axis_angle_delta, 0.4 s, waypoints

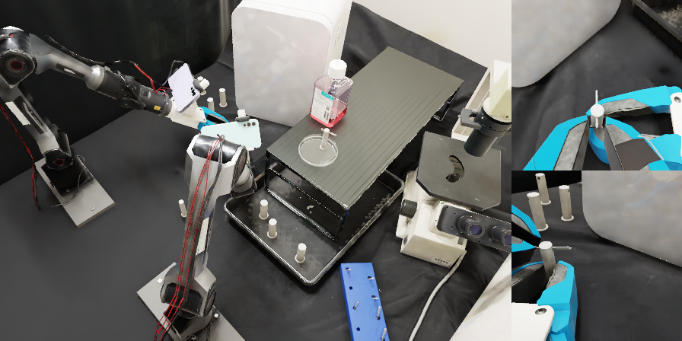R 428 77 19, 58 72 -38, 78 -63 0, 11. L 413 84 62, 68 -37 -63, -46 -89 1, 13. Camera -108 -562 904, 44 44 -79, 71 -71 0

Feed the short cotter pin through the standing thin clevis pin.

right position: 0.0 0.0 0.0; gripper: 0.0
left position: -3.1 1.6 2.5; rotation: -0.81 -0.53 0.24 0.5; gripper: 1.4
